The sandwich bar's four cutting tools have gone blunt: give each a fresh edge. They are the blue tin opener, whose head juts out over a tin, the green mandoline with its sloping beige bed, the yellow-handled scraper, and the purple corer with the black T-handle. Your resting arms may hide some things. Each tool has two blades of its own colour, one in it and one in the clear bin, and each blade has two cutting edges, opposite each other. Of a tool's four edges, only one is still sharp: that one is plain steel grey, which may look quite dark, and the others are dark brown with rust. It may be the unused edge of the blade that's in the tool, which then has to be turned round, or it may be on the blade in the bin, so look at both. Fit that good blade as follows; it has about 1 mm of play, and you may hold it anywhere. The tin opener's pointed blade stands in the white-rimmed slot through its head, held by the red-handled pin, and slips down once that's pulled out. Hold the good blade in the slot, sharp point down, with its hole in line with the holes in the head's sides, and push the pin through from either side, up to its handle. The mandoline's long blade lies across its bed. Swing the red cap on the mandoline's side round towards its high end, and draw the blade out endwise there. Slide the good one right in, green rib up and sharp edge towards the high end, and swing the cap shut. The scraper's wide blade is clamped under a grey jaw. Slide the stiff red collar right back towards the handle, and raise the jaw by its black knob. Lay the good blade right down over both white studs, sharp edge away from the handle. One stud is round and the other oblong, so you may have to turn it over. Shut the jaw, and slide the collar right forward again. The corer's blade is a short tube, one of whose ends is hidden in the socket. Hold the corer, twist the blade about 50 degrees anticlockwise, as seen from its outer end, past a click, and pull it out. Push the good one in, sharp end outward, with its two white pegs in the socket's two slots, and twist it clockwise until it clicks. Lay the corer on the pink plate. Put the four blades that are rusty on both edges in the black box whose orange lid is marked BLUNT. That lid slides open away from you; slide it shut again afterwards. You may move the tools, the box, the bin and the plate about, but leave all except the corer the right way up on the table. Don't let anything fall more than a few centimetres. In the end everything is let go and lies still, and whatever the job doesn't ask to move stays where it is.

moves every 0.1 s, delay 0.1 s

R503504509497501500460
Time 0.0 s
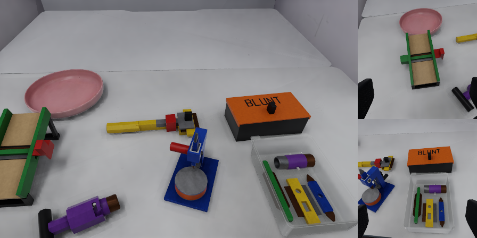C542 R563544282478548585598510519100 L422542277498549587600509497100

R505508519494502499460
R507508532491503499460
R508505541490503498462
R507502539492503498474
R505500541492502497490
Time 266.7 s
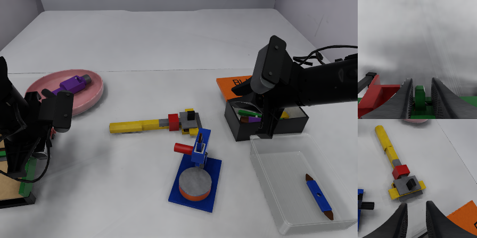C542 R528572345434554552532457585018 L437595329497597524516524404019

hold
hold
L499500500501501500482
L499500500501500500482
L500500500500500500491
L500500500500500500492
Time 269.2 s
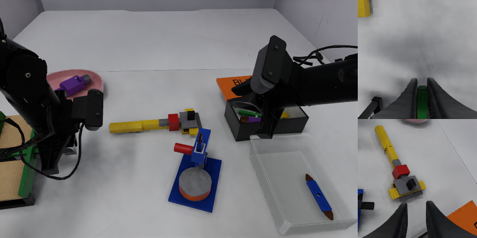C542 R528572345434554552532457585018 L450595331497597524515524404009

L533497505
L531497505
L523496504
L519496503
L517496503
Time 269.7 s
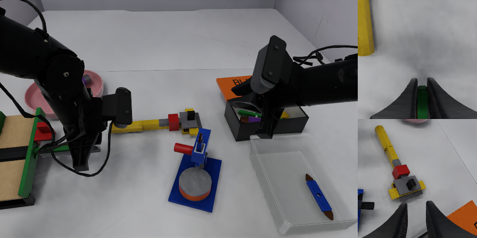C542 R528572345434554552532457585018 L461595333497597524514524404009

L516496503
L514496503501500499492
L511496502
L511496502
L511496502
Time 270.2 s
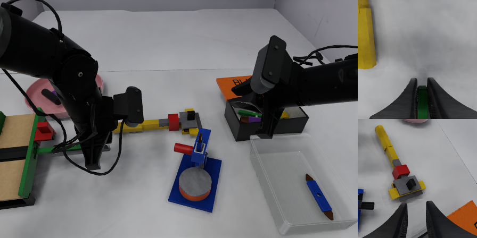C542 R528572345434554552532457585018 L466596334498597524515524404010

L512496503
L511495503
L509496502
L506496501
L504496501
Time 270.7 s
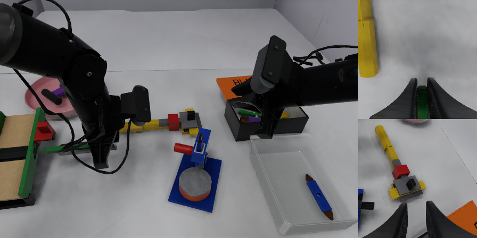C542 R528572345434554552532457585018 L469596334498597525515525404010

L504496501
L504496501
L503496501
L503496501
L502497501
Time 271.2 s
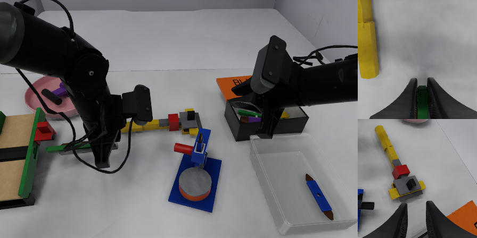C542 R528572345434554552532457585018 L469595334498597525515525404010

L501498501
hold
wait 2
R509499504500503500500 L506499502500498499491
R519498508500506500500 L512498504500496499491
R529497513501509500500 L515496507500491497491
